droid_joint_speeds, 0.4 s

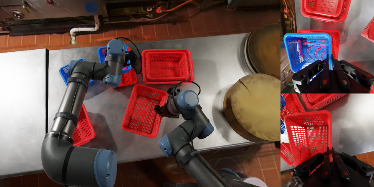R joints -56 -82 -120 -59 98 51, 422 -136 198, 5 20 -98, -29 -93 -21, 11. L joints -98 -116 -79 -68 93 70, 672 95 190, 12 4 -99, -97 -20 -12, 10. Camera 161 25 1255, 34 -5 -94, -2 -100 4

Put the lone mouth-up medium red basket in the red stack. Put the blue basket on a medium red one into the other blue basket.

[-0.12, -0.13, 0.37, -0.16, -0.13, 0.65, 0.99, 0.33, 0.13, -0.10, -0.17, 0.07, -0.02, 1.00]
